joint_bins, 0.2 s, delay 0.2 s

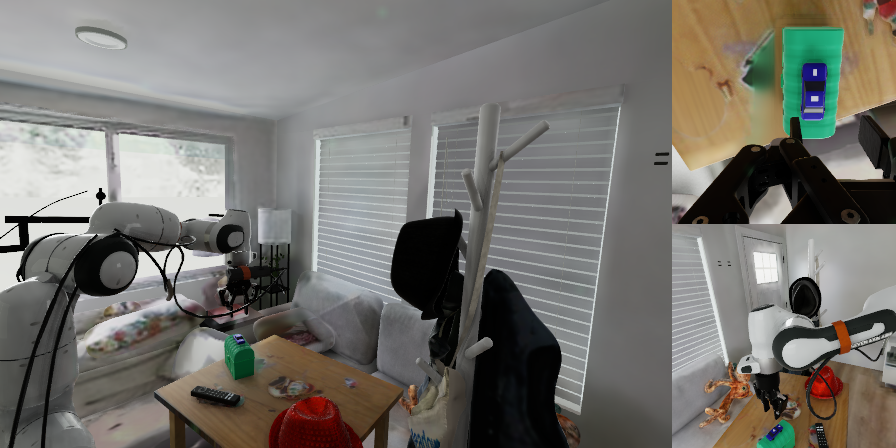R joints 7 -1 16 -104 1 103 -53, 519 231 202, -1 0 -100, -97 23 1, 48. Camera -38 -744 647, 72 69 -12, 69 -72 3

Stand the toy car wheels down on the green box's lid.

done
